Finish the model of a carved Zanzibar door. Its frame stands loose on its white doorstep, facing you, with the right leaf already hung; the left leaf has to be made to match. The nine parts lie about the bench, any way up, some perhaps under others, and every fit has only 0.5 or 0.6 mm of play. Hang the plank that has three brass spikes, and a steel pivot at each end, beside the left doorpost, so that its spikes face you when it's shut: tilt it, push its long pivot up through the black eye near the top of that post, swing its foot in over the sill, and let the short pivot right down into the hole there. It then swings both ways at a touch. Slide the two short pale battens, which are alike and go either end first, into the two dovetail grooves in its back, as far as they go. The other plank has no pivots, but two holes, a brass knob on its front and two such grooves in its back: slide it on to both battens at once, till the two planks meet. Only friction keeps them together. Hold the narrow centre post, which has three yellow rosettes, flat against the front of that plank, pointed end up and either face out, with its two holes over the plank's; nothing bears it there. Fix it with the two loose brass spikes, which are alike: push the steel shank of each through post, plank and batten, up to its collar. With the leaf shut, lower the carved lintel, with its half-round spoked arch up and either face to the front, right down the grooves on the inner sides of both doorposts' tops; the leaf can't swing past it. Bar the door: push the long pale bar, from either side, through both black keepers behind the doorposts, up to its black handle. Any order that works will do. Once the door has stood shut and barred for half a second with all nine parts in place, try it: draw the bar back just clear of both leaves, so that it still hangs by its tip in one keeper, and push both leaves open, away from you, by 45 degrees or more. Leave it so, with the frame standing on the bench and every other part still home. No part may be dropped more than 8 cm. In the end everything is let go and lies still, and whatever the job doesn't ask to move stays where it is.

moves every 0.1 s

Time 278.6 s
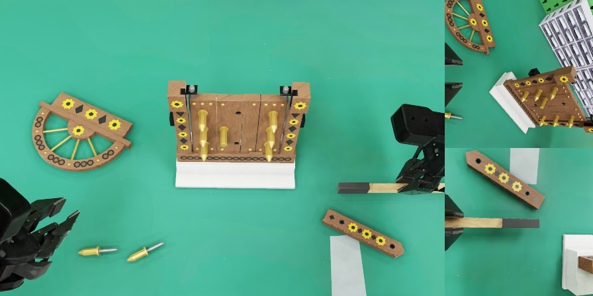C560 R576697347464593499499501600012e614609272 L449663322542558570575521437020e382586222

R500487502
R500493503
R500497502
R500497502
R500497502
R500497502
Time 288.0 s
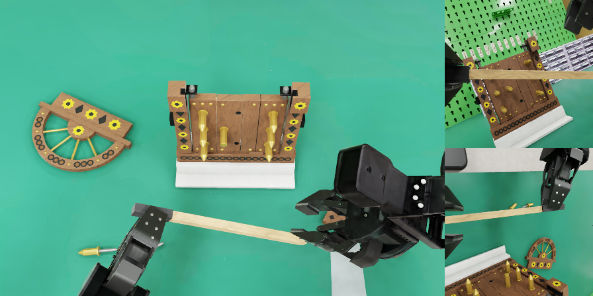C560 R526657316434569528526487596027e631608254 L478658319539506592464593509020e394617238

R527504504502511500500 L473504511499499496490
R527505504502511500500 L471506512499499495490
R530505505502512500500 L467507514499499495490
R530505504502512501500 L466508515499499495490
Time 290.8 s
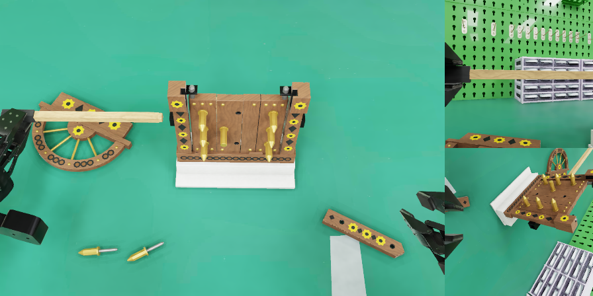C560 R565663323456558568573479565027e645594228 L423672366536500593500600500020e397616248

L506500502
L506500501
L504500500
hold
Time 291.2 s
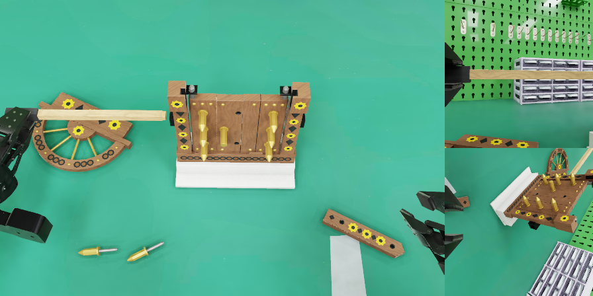C560 R565663323456558568573479565027e645594228 L424672367536499593501600501020e398617249

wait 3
L501501500
L501501499499500501490
L502501499
hold
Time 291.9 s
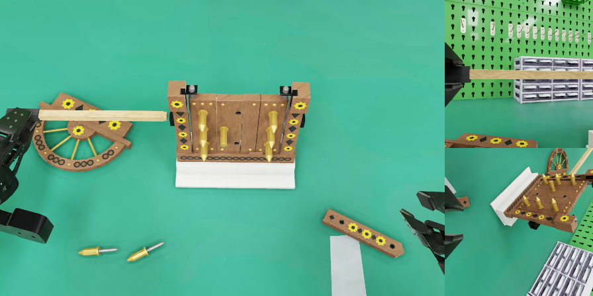C560 R565663323456558568573479565027e645594228 L424672367536500593500600500020e397616248

hold
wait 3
L501501499
hold
L502501499
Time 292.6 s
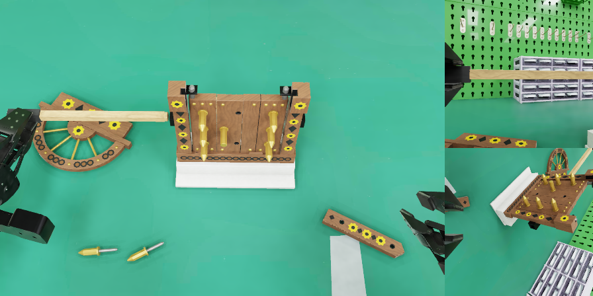C560 R565663323456558568573479565027e645594228 L425672367536500593500600500020e397616248

L503501499
L503501498
L502500498
L502500499
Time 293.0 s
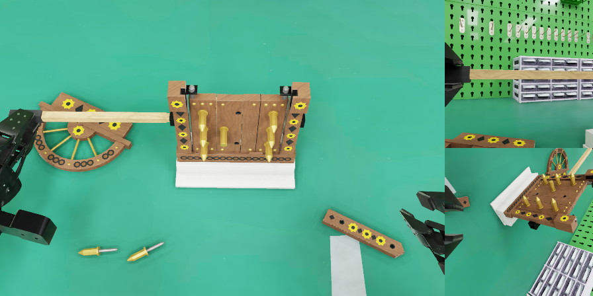C560 R565663323456558568573479565027e645594228 L425672366536500593500600500020e397616248

L502500499
L502501499
L501502500
L502502501
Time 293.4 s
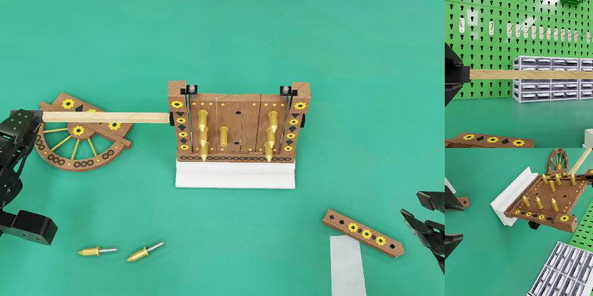C560 R565663323456558568573479565027e645594228 L426672366536500593500600500020e397616248

L502502502
L502501502
L502499502
L503498500
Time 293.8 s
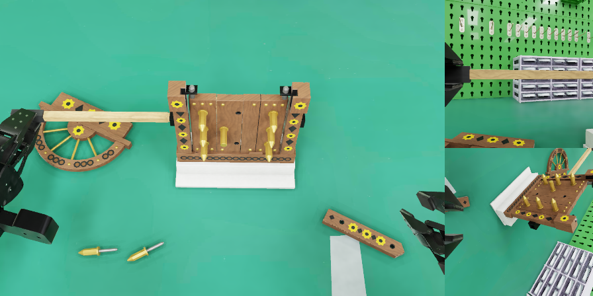C560 R565663323456558568573479565027e645594228 L426672367536500593500600500020e398617248

L503498499
L503499498
L502500498
L502501498
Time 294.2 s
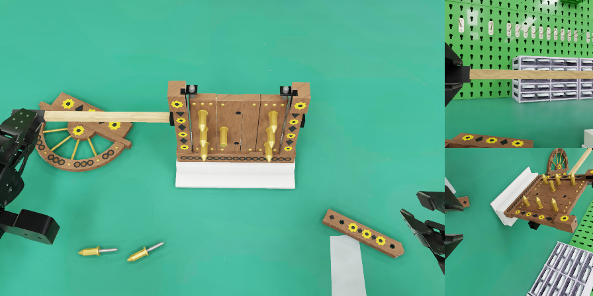C560 R565663323456558568573479565027e645594228 L426672366536500593500600500020e397616248

L502502499
L502502500
L503503501
L503501501
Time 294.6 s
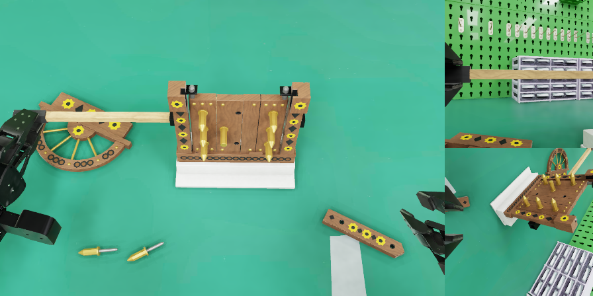C560 R565663323456558568573479565027e645594228 L427672366536500593500600500020e398617248

L503500501
L502500500
hold
hold
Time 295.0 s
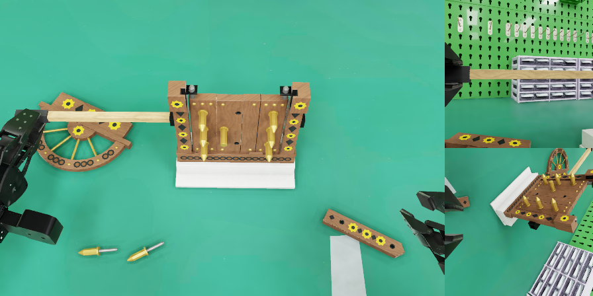C560 R565663323456558568573479565027e645594228 L428672366536500593500600500020e398617248

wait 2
L502500500
L504500500
L509500500
L512500500
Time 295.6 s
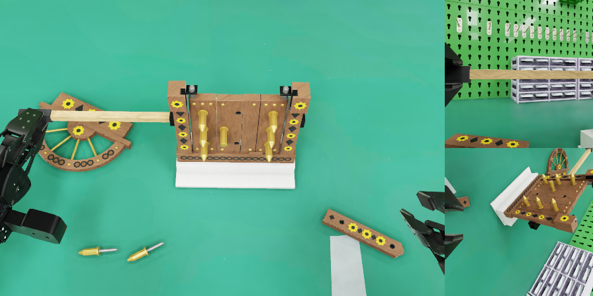C560 R565663323456558568573479565027e645594228 L429672367536500593500600500020e398617248

L520501499
L526501499
L534501498
L537500498
